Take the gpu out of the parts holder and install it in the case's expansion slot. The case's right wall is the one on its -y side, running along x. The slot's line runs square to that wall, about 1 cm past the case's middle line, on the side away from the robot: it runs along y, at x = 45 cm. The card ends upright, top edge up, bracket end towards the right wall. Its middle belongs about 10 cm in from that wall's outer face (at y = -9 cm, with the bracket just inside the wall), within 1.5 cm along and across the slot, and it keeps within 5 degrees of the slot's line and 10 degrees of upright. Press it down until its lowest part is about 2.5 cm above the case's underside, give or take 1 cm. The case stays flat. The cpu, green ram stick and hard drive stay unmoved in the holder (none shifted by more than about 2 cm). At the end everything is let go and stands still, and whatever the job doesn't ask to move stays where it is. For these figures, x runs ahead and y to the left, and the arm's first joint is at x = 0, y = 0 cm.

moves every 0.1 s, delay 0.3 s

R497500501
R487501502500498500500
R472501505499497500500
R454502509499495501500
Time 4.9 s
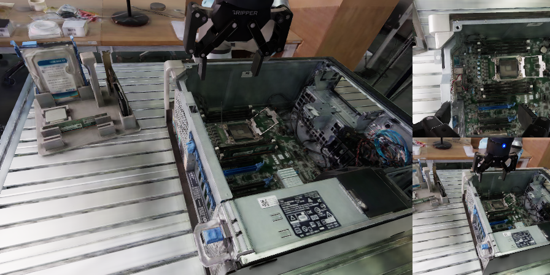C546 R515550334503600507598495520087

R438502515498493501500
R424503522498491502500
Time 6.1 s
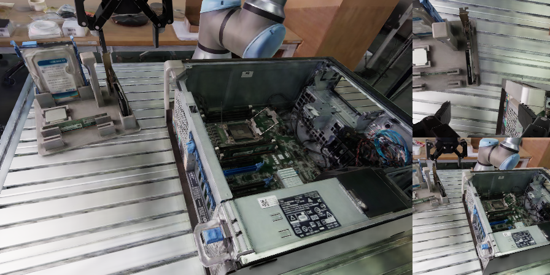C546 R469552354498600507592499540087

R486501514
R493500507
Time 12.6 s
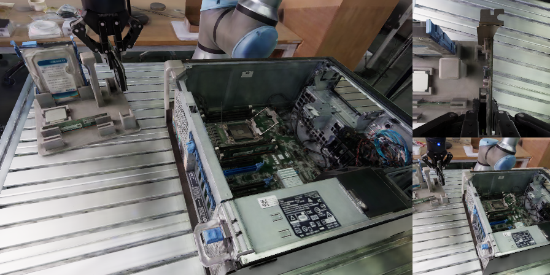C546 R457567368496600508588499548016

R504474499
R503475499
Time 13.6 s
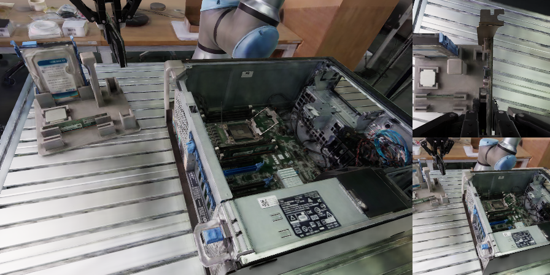C546 R459552367496600508588499548016

R502486499
R501492499
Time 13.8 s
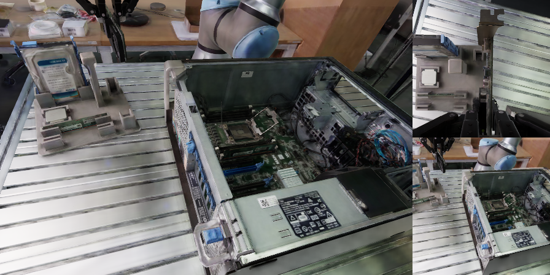C546 R459549367496600508588499548016

R501495500
R500497500
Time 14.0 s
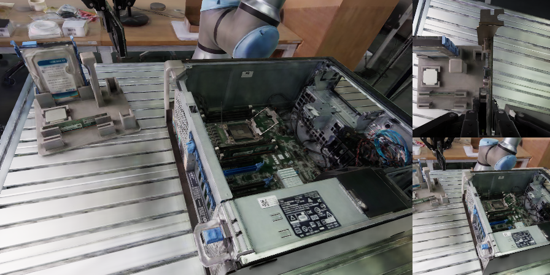C546 R460547367496600508588499548016

hold
hold
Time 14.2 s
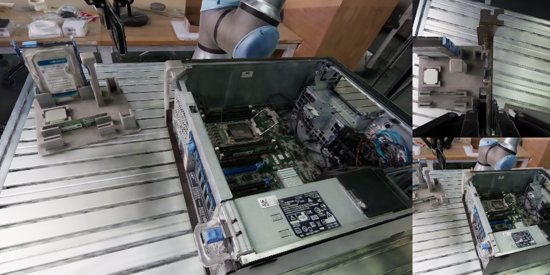C546 R460546367496600508588499548016

hold
hold
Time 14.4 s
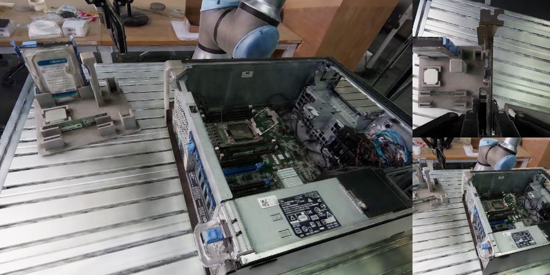C546 R460545367496600508588499548016

hold
hold
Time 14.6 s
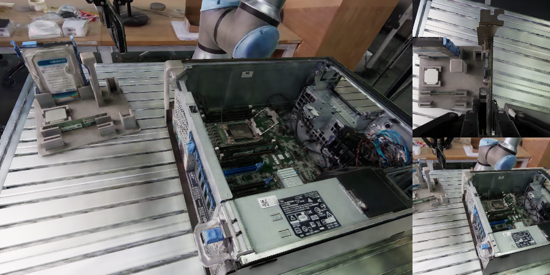C546 R460545367496600508588500548016

R503500496500498500490
R509499486500493500490
R520498472499484500490
R534496455499474499490
R551494439499464498490
R569493426499455498490
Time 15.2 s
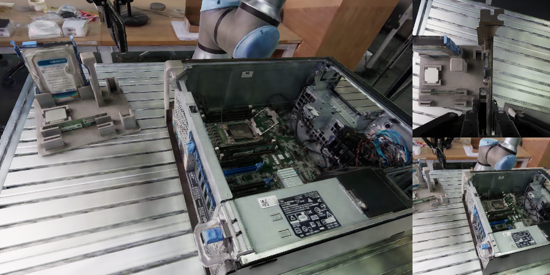C546 R460545366496600508587500550016

R588492419499448497490
R605492417499443497490
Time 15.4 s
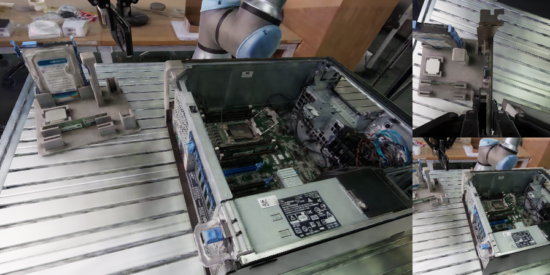C546 R465544360495600507579500561016

R586494437499455498490
R597495441499454498490
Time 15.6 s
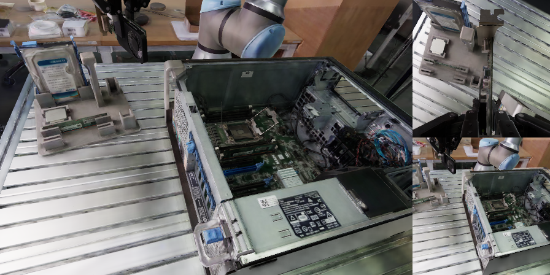C546 R471543353495600506570499571016

R605495448499453498490
R617496452500450498490
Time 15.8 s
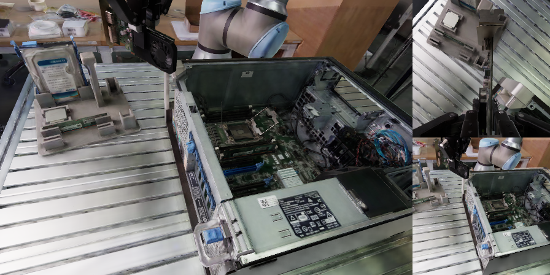C546 R485542340495600504547499588016

R595497464500460498490
R596497471500461498490
